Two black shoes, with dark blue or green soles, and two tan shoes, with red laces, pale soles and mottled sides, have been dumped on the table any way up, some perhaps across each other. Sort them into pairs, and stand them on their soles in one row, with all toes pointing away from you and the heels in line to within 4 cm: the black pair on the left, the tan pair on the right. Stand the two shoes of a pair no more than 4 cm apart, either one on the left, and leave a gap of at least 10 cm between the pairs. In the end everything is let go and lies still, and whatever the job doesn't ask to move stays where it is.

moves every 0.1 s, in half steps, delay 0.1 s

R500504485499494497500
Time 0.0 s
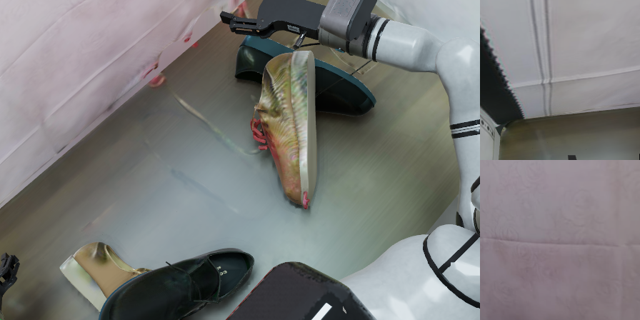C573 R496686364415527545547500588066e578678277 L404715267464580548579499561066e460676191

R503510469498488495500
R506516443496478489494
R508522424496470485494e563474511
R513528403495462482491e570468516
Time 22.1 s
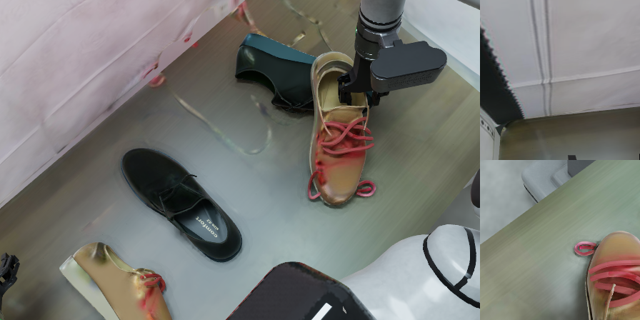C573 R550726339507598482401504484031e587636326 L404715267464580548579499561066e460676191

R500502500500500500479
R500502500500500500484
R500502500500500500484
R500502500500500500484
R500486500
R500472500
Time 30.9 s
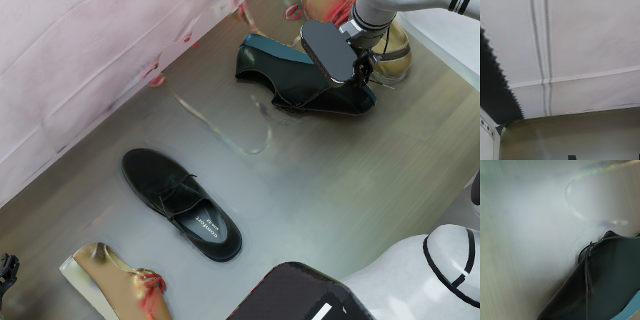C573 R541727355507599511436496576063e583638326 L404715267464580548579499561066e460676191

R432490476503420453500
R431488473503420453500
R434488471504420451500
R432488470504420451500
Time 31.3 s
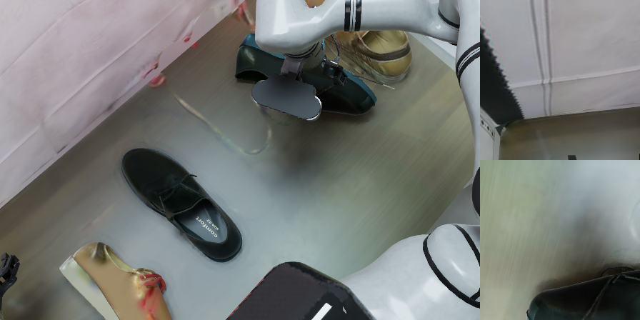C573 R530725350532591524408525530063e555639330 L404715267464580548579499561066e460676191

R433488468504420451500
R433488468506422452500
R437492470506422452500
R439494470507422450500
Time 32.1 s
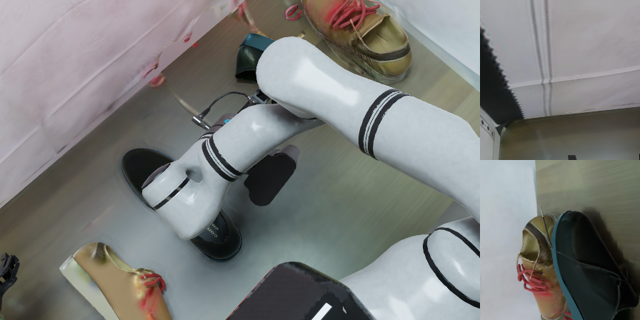C573 R508724343534559573464580452063e517647308 L404715267464580548579499561066e460676191

R482524525506466476500
R490522522502480486500e516534488
R498512514501490492500e517526497
R505504504
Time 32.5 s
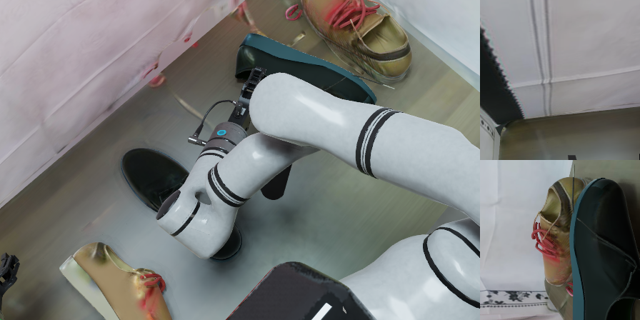C573 R505727347528553580483585450063e516651304 L404715267464580548579499561066e460676191

R502500501
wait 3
R505508513
R508516526
R514526541498502499500
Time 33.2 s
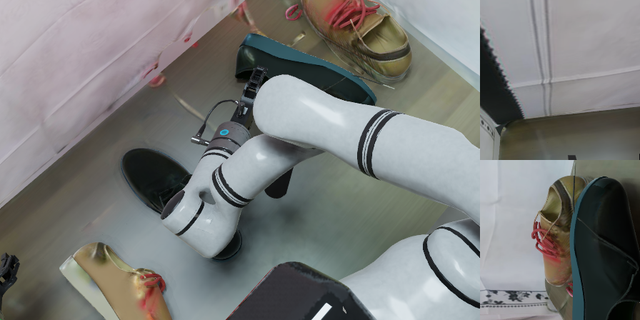C573 R506729349527553581484585450063e519653304 L404715267464580548579499561066e460676191

R516530551e534522517
R519530550e537526515
R522532545499500502500
R517530540
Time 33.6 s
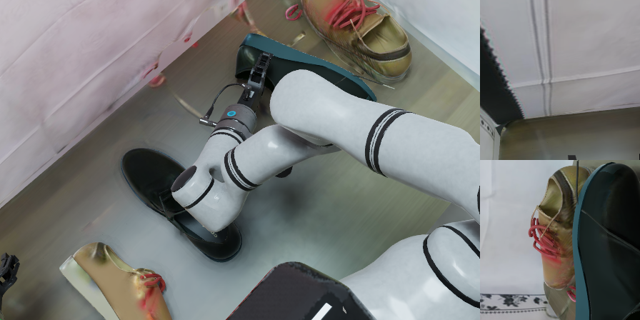C573 R509736359527554580483584449063e523657306 L404715267464580548579499561066e460676191

R517526545
R512522536
R510518526e515518491
R504514515e514518493
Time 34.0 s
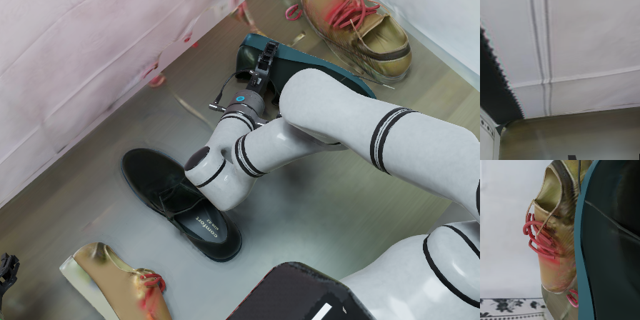C573 R512740367527554580483584449063e526658306 L404715267464580548579499561066e460676191

R508510510
R503502508498500499488
R505494509498500499488
R505488513500500500478
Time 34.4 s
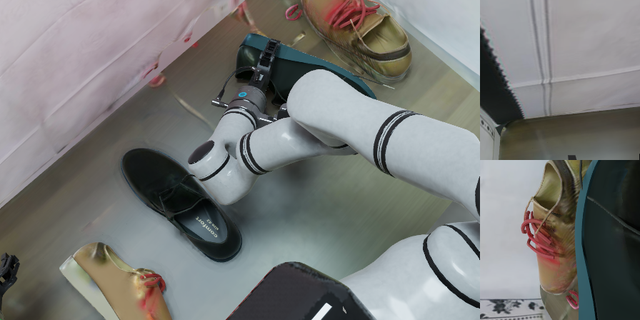C573 R513741368527554580484584448053e528660307 L404715267464580548579499561066e460676191

R508488517503502499485
R508488517501502498478
R506490516500500500485
R507488519500500500477
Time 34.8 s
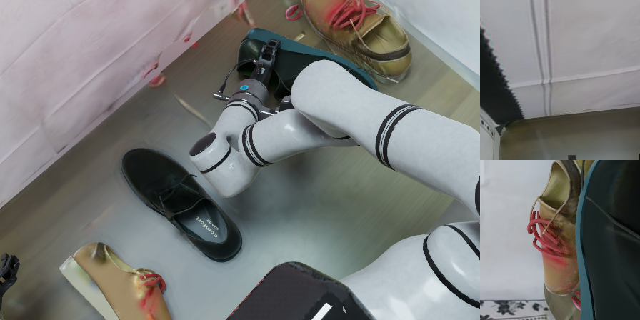C573 R514739370527554580484584448030e529659309 L404715267464580548579499561066e460676191

R508488521502502501484
R508490521502502501487
R506492520500500500494
R505496513500500500490
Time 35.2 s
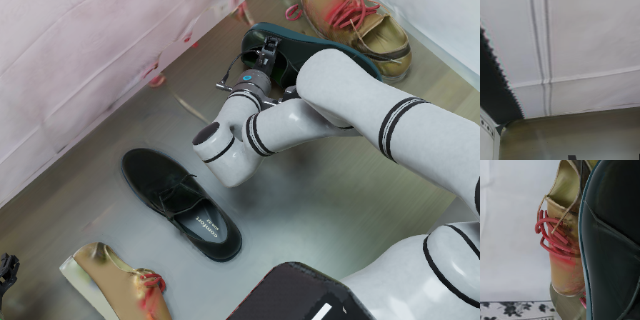C573 R515737374527554580483584449010e530657311 L404715267464580548579499561066e460676191

R502496505500500500491
R499498502500500500494
R501500503500500500494
R501500503500500500494
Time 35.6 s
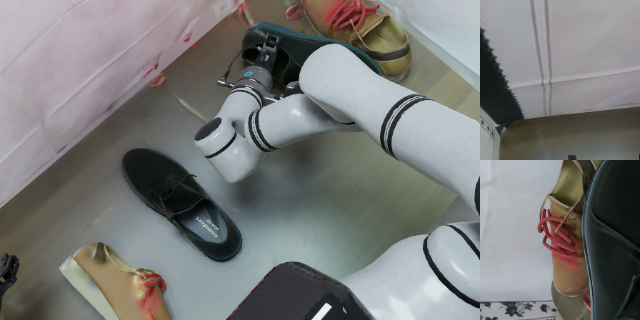C573 R515737375527554580483584449007e531656313 L404715267464580548579499561066e460676191

R500484500
R500470500
R502444505
R503426508
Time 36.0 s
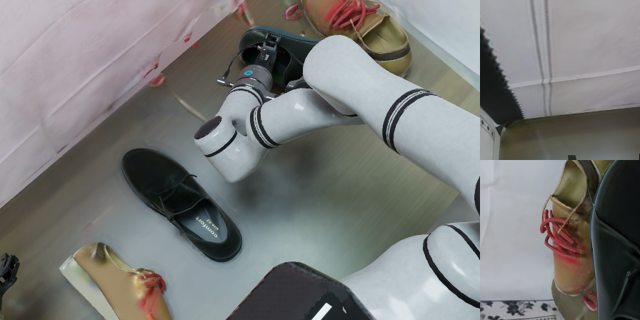C573 R515733373526556579483583447003e532653316 L404715267464580548579499561066e460676191

R505418513
R504422511
R502438510
R503454508
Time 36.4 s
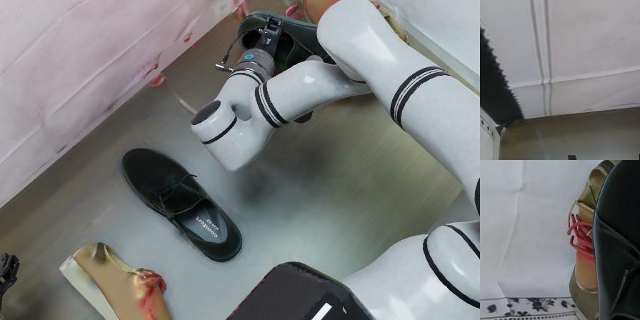C573 R515719374527555579483584448003e535647322 L404715267464580548579499561066e460676191

R504476506
R502488505
R501494503
R501494503
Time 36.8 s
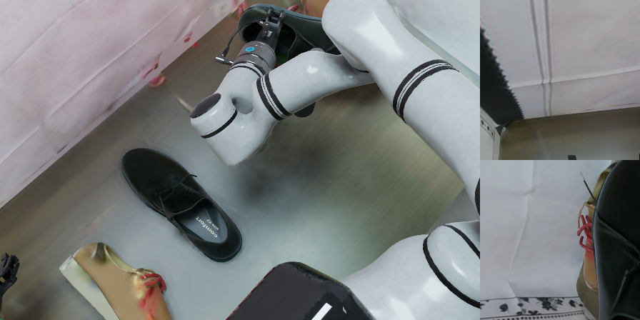C573 R515717375527555579483584448003e535645324 L404715267464580548579499561066e460676191

R500494504
R501496503
hold
hold
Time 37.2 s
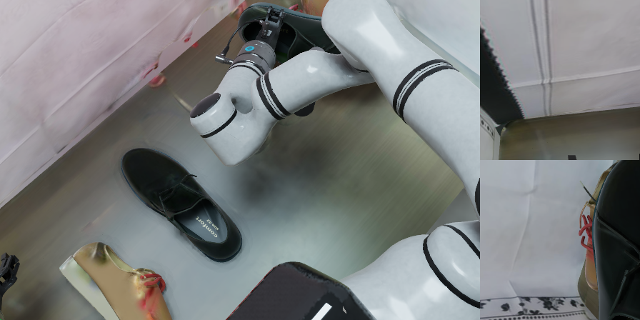C573 R515716375527554580483584449003e535645324 L404715267464580548579499561066e460676191

hold
hold
hold
hold
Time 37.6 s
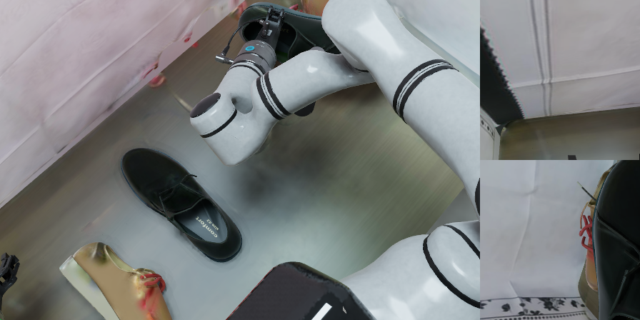C573 R515716375527554580483584449003e535645324 L404715267464580548579499561066e460676191

hold
hold
hold
hold
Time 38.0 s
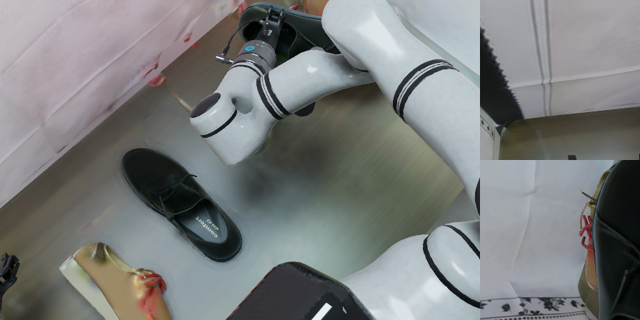C573 R515716375527554580483584449003e535645324 L404715267464580548579499561066e460676191

hold
hold
hold
hold
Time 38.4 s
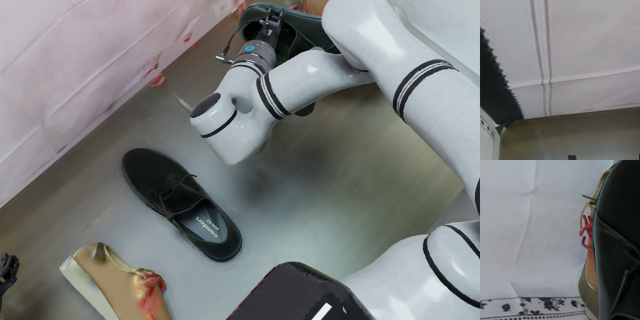C573 R515716375527554580483584449003e535645324 L404715267464580548579499561066e460676191

hold
hold
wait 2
R494500495494492495498
R488500488489486491498
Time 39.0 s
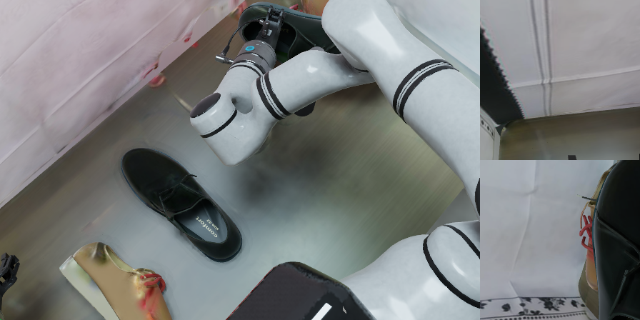C573 R515716375527554580484584448003e535644324 L404715267464580548579499561066e460676191

R478502477481474483498
R469504466475462478498
R467504461471454476498
R469502457468450474498
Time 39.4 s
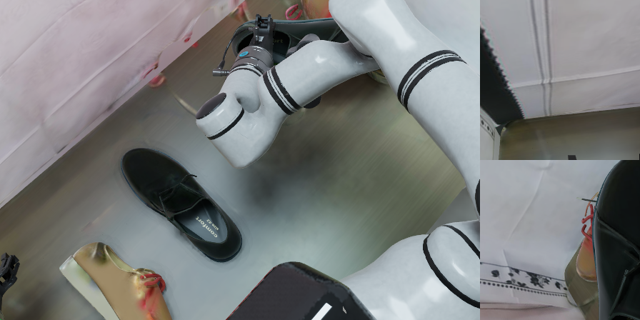C573 R509717368515565575514573434003e537638327 L404715267464580548579499561066e460676191

R468502455468448474498
R468500455471448476498
R471500452470448478498
R473500448470448478498
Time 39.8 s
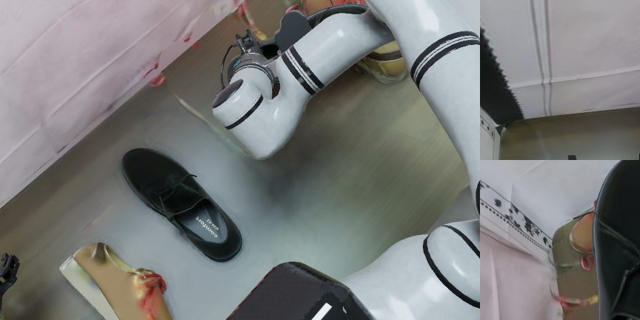C573 R503718358502579562554551433003e541630331 L404715267464580548579499561066e460676191

R475498449473446481498e527464514
R474500445472444483498e527466512
R483502444472446483498
R484500442472446483498
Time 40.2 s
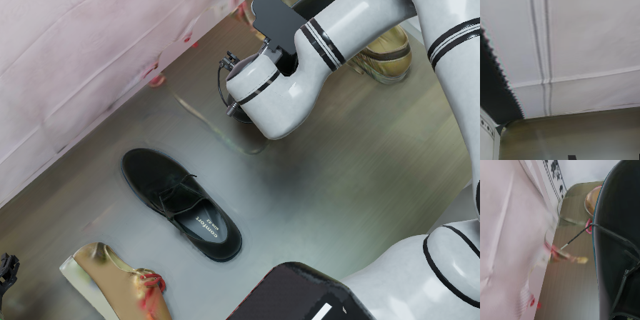C573 R499718347493590544585528455003e546622334 L404715267464580548579499561066e460676191

R481498441473442486498
R482498442474442489498
R487498441474444489498
R486498439474444490498
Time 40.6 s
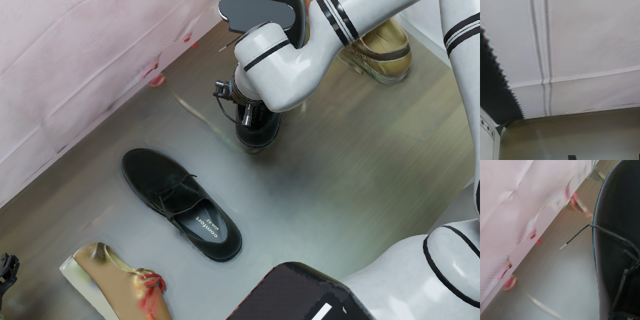C573 R497718334490597522599512494003e550616335 L404715267464580548579499561066e460676191

R487498437473444492498
R489500436473444492498
R491502437474444495498
R490504434473444497498
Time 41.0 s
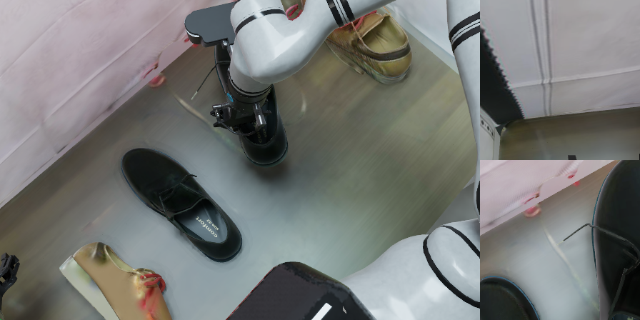C573 R496718323492600501593507537003e550616335 L404715267464580548579499561066e460676191

R497516433471444496498e488544497
R500526432471444496498e481556494
R502554437473454497498
R498574446477464496498
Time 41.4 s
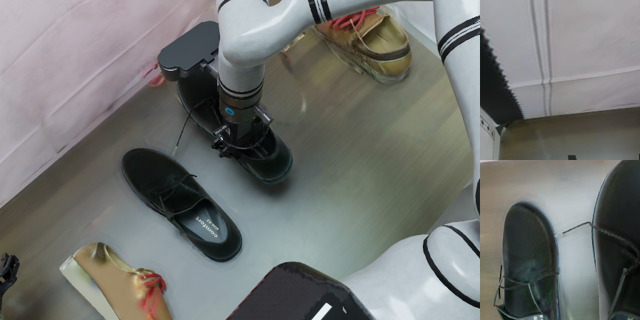C573 R497724312500598481570514570003e547624334 L404715267464580548579499561066e460676191

R498570466487482499498
R494558475493494501498
R492548490
R492542490
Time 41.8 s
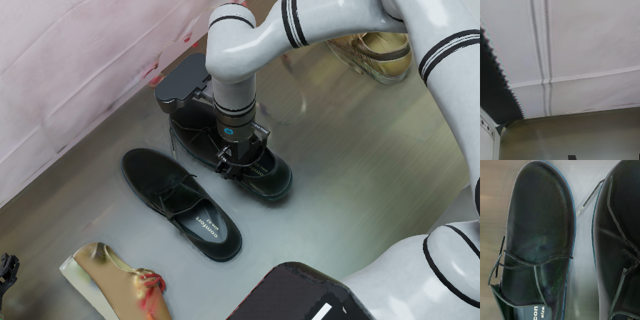C573 R498737309503597476564516575003e543633331 L404715267464580548579499561066e460676191

R494540484
R494540484
R495534482
R494530484
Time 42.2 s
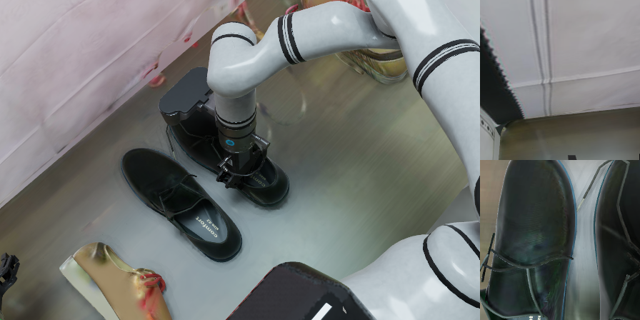C573 R498744307503597476564516575003e543638330 L404715267464580548579499561066e460676191

R492522488
R490516493
R490510493
R490510493
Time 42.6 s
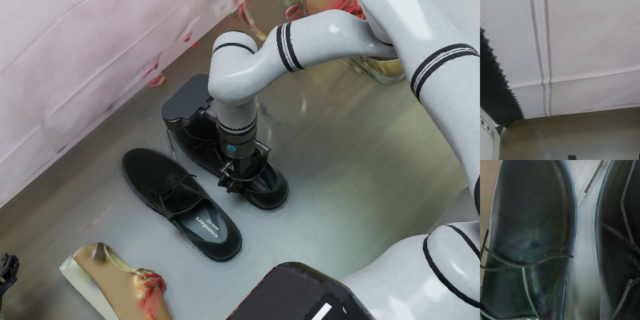C573 R499746306504597476564516575003e542640329 L404715267464580548579499561066e460676191

R490508493
R490508493
R490510493
R490508493
R490508493
R490510493
R490508493
R490508493
R490510493
R490510493
R490508493
R490508493498502504524
R490508493498502504524
R492502490499500502518
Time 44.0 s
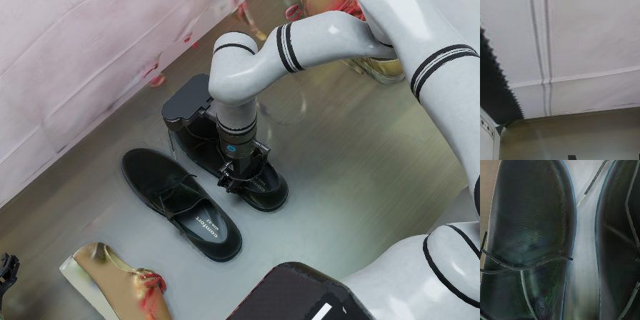C573 R498747306503597476564517575015e542640329 L404715267464580548579499561066e460676191

R493500492
R495484498
R496470505
R495444515500502500500
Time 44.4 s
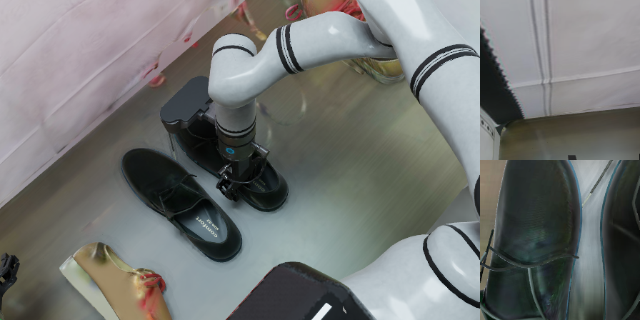C573 R497745305502597475564518575025e543638329 L404715267464580548579499561066e460676191

R497426521
R493416510493534492518
R491416496483566484518
R486438483478580477526
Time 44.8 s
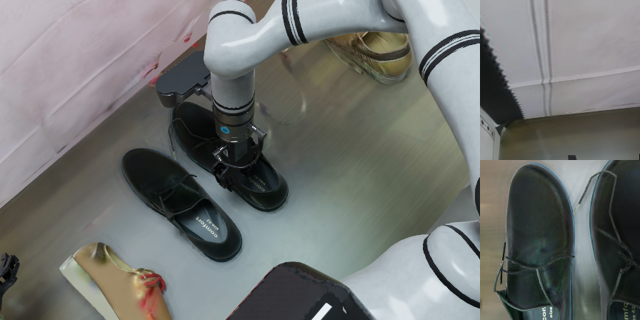C573 R496729306501595469581517556041e544632332 L404715267464580548579499561066e460676191

R481460474474586475517
R478474466473586472515e510522498
R478480466471586472507e517528497
R478486466469584471500
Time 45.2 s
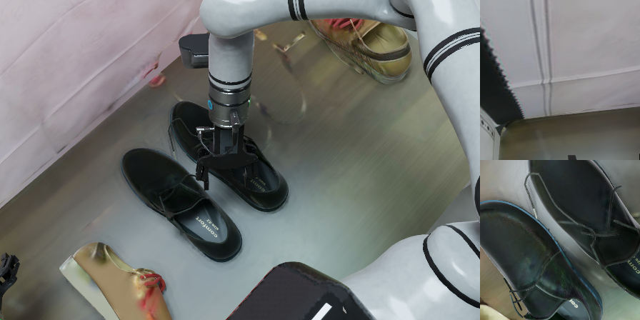C573 R491722301494588452600503492062e547632332 L404715267464580548579499561066e460676191

R475486469467584470500
R467486472466584469500
R466488474464582468500
R464490477464580468500
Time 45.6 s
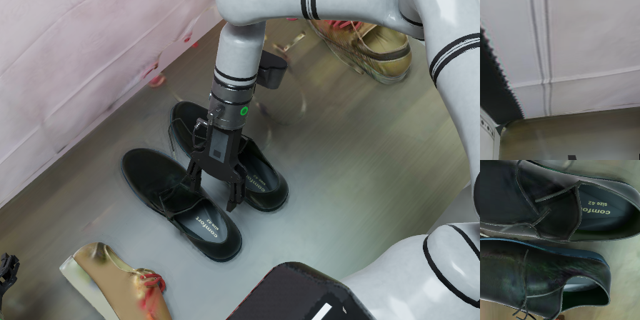C573 R486720296481579441579477444062e550636332 L404715267464580548579499561066e460676191

R463490479462580468500e532534492
R460492482458578466500e532538488
R462496483456576465500
R455498484456576465500
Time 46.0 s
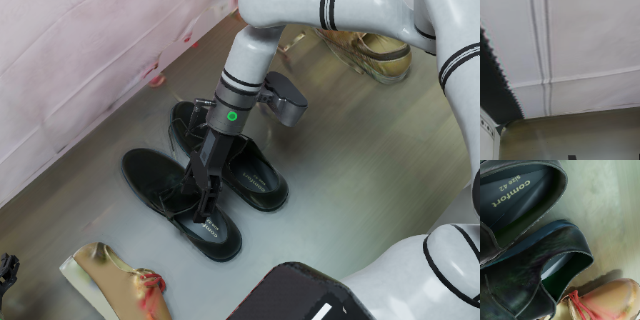C573 R478718292463568436526442423062e556642330 L404715267464580548579499561066e460676191

R452500485455576464500
R441512480452574465500
R431520473451572467500
R431530463462550477500
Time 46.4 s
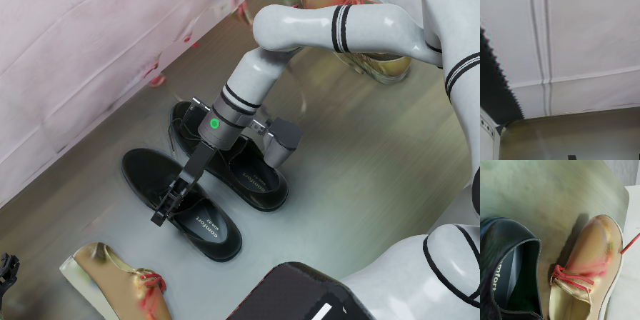C573 R467720289445559441468420449062e559647328 L404715267464580548579499561066e460676191

R437534459473532486500e467550466
R452526465484518491500e472540470
R469520471491508496500
R483510488
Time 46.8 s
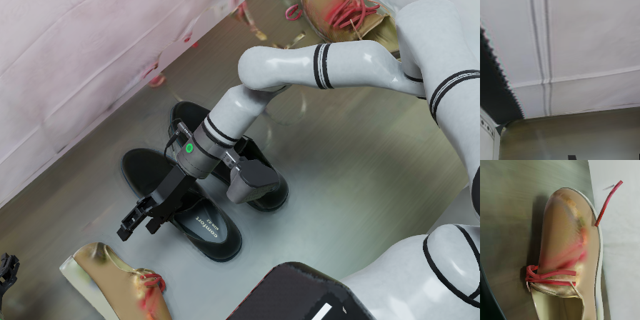C573 R457726283439556444451418472062e555655323 L404715267464580548579499561066e460676191

R494500495
hold
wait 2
R490508489
R480518480
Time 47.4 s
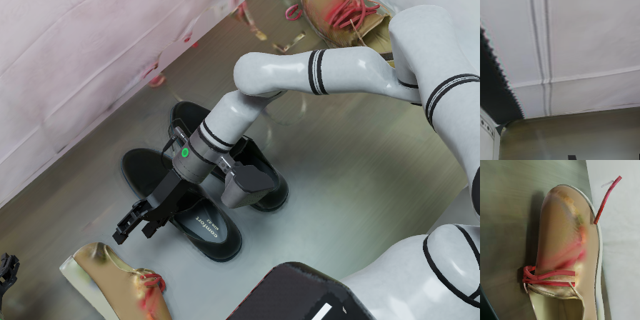C573 R455727282438555444450417473062e552657321 L404715267464580548579499561066e460676191

R471528467
R464534462
R463534459
R465530460
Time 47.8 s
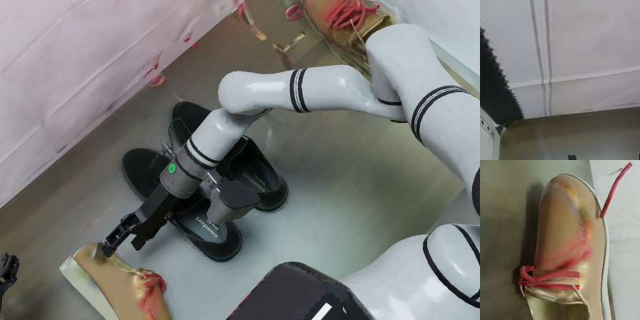C573 R449733277438556444450418473062e546660317 L404715267464580548579499561066e460676191

R466526463
R466524463
R473520468
R478516470
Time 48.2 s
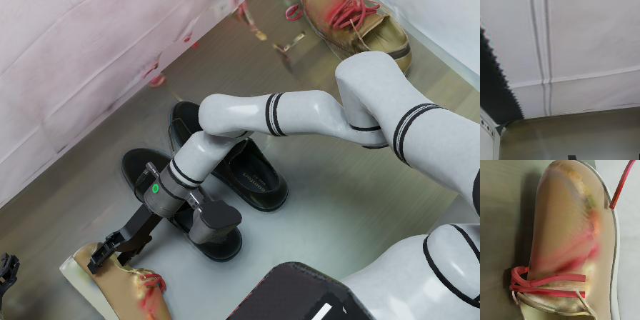C573 R443739271438556445450418473062e538663310 L404715267464580548579499561066e460676191

R485510480
R488506484
R492498490500502500488
R492492490500502500488
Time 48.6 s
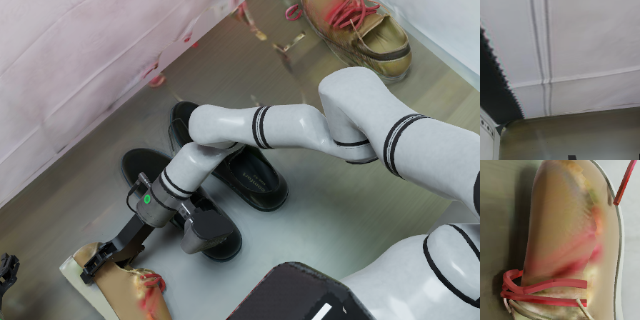C573 R439740267438555444450417473059e534664306 L404715267464580548579499561066e460676191

R494492495500500500478
R491494500501500498485
R489492495500500500478
R489492495502500501485
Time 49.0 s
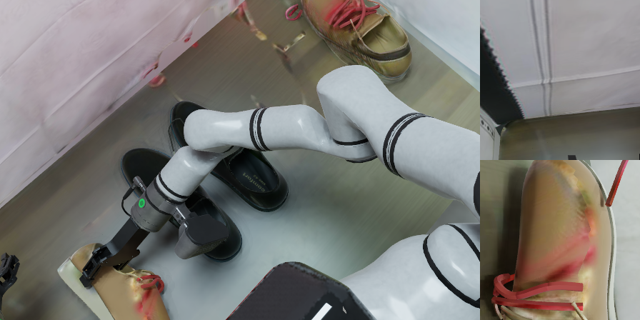C573 R438739266438556445450418473033e533663306 L404715267464580548579499561066e460676191

R488492492502500501478
R487490490500498500485
R488492492500500500487
R486492492500500500491
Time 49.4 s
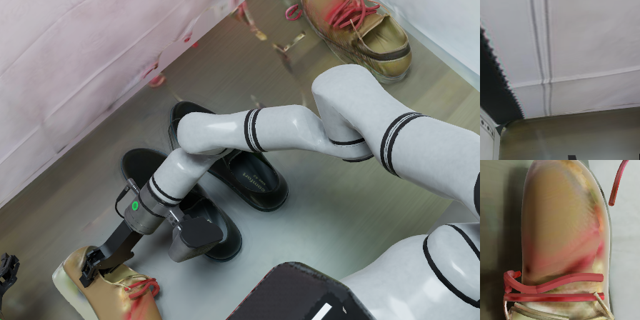C573 R436738265438556445450418473015e532663306 L404715267464580548579499561066e460676191

R492496494500500500487
R495498496499500502488
R498498499499500502489
R500498500498500499489
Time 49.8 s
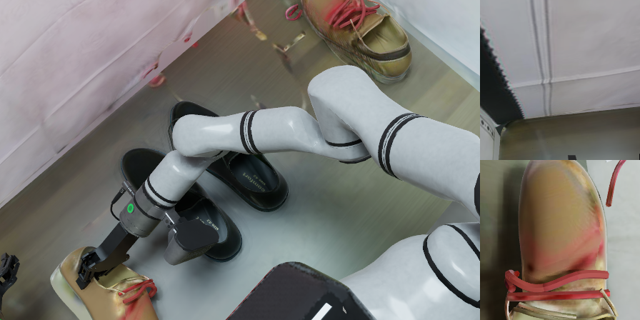C573 R435737264438556445451418473011e531662306 L404715267464580548579499561066e460676191

hold
R499484497
R498470499
R498448504
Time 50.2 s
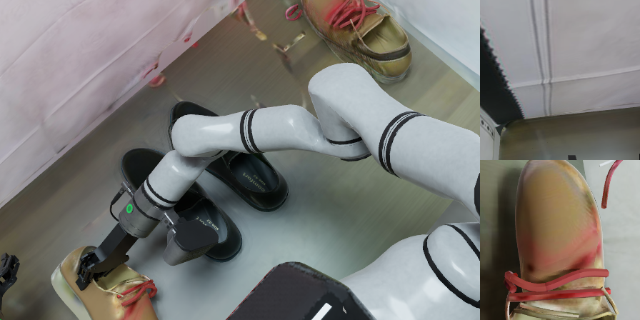C573 R435734263439555444450418473010e532660308 L404715267464580548579499561066e460676191

R499434506
R499428508
R497430512
R498446510
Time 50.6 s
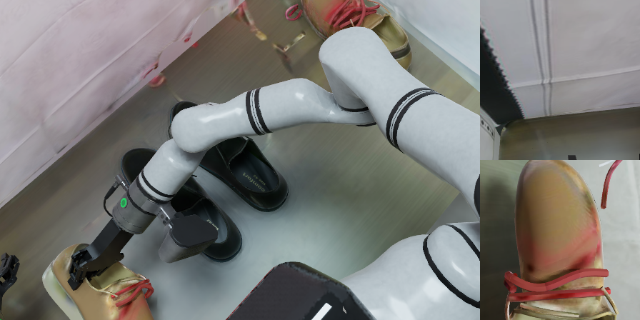C573 R435723263439555444449418474010e534655316 L404715267464580548579499561066e460676191

R497460507
R498480505
R497490503
hold
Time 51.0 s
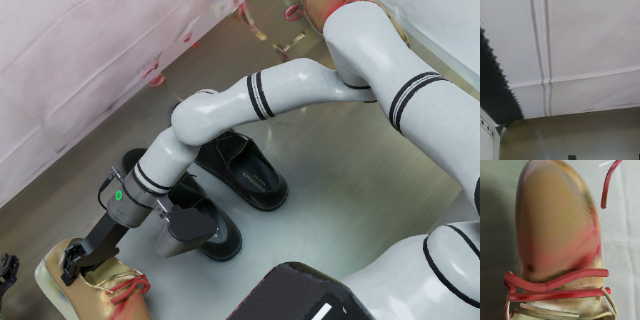C573 R435716264438556444450418473010e535649320 L404715267464580548579499561066e460676191

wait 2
R511490509505492502491
R525484518510484502491
R546472534518470504491
R561462545524460506491
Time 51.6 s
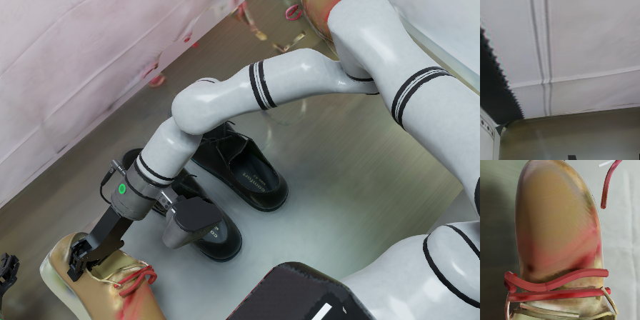C573 R439714266443558442454419464010e535647322 L404715267464580548579499561066e460676191

R573454557526454505491
R579450559528452506491
R581448563530450507491
R583450564530450507491
